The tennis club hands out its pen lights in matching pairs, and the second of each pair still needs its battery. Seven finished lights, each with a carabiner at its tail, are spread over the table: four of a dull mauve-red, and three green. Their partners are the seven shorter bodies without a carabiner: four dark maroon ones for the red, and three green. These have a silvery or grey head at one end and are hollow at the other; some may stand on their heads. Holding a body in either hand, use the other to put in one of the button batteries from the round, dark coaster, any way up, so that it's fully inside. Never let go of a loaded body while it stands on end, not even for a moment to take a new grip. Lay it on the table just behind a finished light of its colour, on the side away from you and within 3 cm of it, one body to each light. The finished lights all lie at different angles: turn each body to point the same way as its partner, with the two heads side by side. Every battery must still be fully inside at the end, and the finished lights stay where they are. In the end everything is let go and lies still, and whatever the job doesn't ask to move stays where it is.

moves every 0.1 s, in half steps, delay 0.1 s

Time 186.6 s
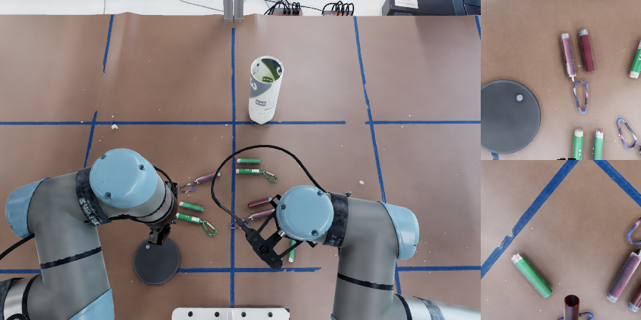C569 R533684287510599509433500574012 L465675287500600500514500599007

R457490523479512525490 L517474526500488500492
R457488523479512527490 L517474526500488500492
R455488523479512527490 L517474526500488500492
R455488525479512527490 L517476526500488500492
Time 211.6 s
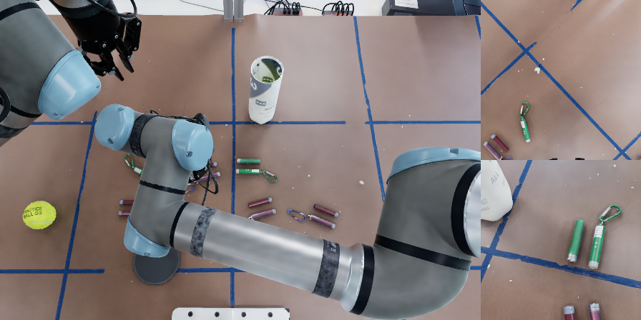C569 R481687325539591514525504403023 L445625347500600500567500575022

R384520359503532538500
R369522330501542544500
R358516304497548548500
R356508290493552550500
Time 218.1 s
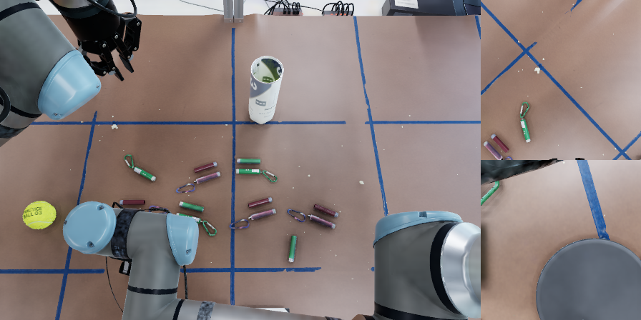C569 R447696272501600499476500403023 L445625347500600500567500575022

R500498500500500502477
R500498500500500500477
hold
R500500500500500500486
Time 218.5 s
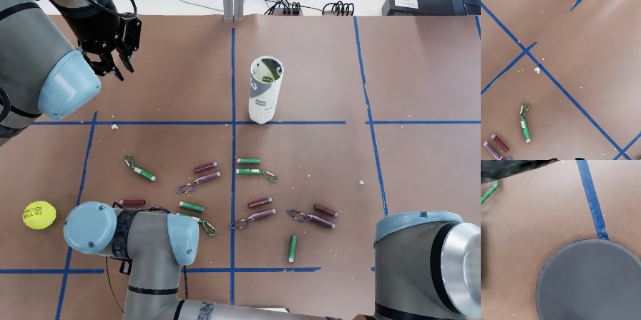C569 R447696272500600499476499403011 L445625347500600500567500575022

R500500500500500500492
R500500500500500500492
R500500500500500500492
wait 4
R500492500
R500486500
R500474500
R500464500
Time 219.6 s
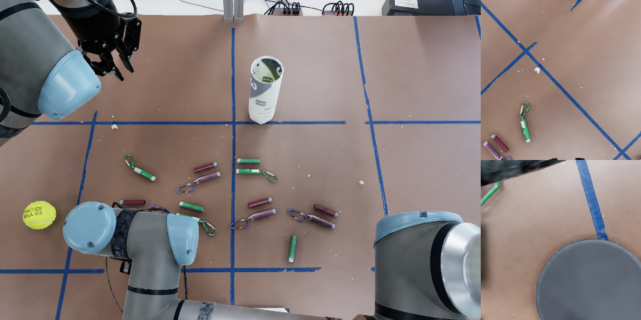C569 R447695272500600499476499403008 L445625347500600500567500575022

R500458502
R500454502
R500464504
R500474504
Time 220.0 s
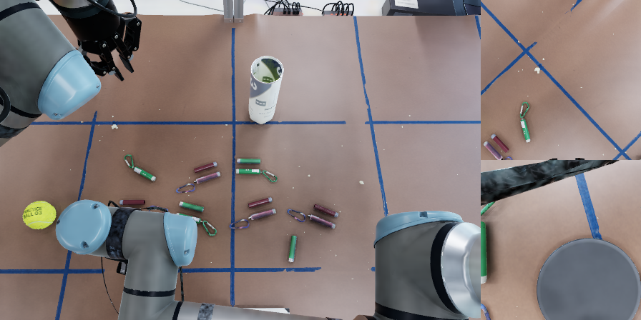C569 R447690271500600499476499403008 L445625347500600500567500575022

R500484502
R500492502
R500496502
hold
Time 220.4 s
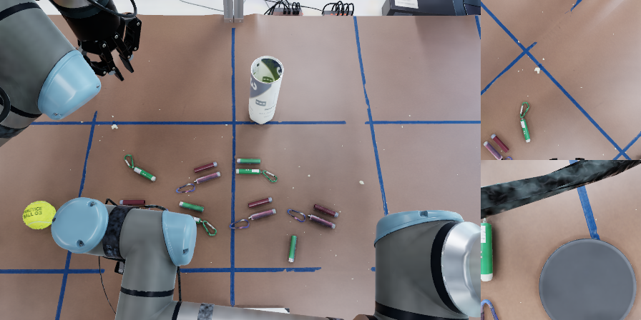C569 R447688272500600499476499403008 L445625347500600500567500575022

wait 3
R508506504
R534510517
R575518536
R624522557
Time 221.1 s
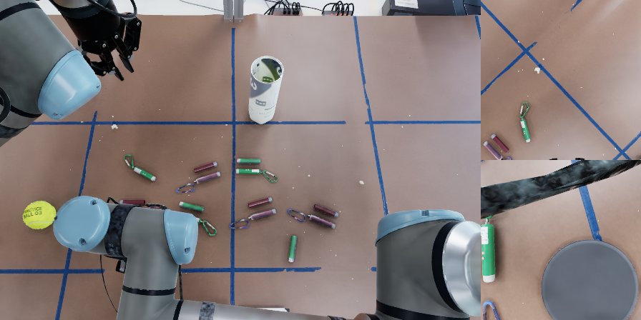C569 R450688273500600499476499403008 L445625347500600500567500575022

R676524575
R729522588
R690514571
R722502574
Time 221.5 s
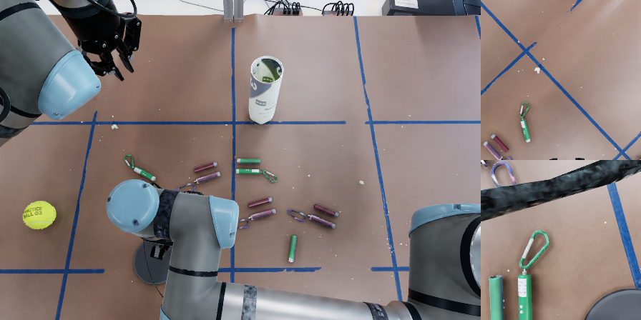C569 R471691282500600499476499403008 L445625347500600500567500575022

R754486571500500498492
R708484556
R744466553
R767446546
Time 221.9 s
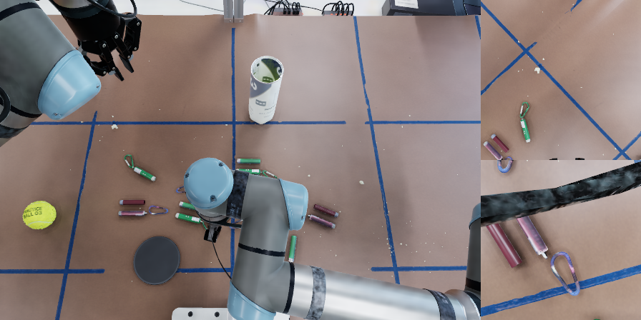C569 R497690290501600499476499403008 L445625347500600500567500575022

R717450534
R741430525
R752410511
R700424504
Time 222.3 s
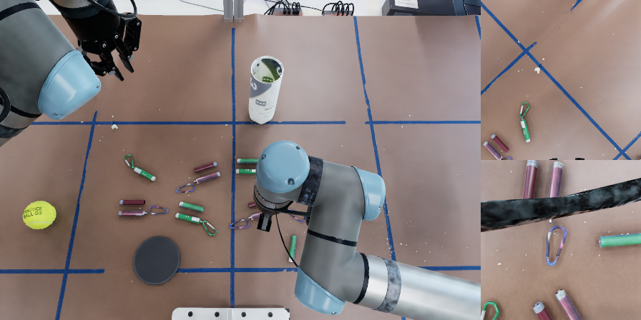C569 R523685294501600499476500403008 L445625347500600500567500575022

R712406494
R708392484
R707380474
R693378469
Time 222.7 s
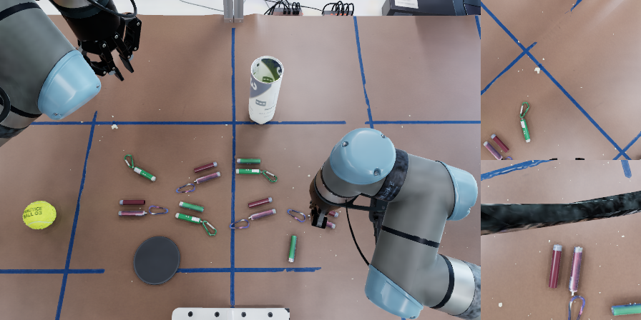C569 R552672294501600499476500403008 L445625347500600500567500575022

R661390465
R617414471500500502492
R575442480
R544466487
